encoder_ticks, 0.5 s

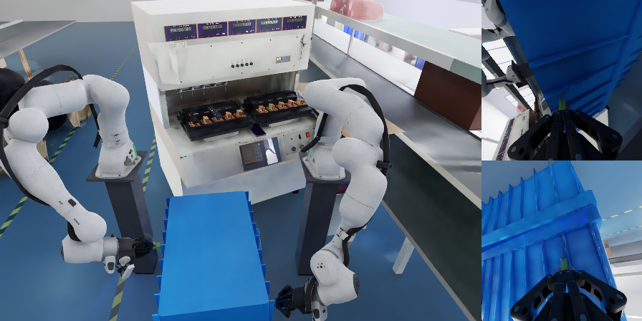R joints 14 -99 151 -70 -29 141 -33, -519 -215 -307, 15 78 -61, -97 23 5, 0. L joints -39 -83 -147 -110 14 136 -48, -344 248 -181, 42 -82 -38, -3 41 -91, 0. Camera -1183 -102 800, 83 1 -55, 1 -100 0
2210,922,3766,1255,1713,3657,1669,0,1608,1102,381,796,2210,3596,1502,0

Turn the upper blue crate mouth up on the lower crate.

2217,926,3766,1247,1712,3655,1675,0,1601,1107,374,782,2203,3593,1497,0
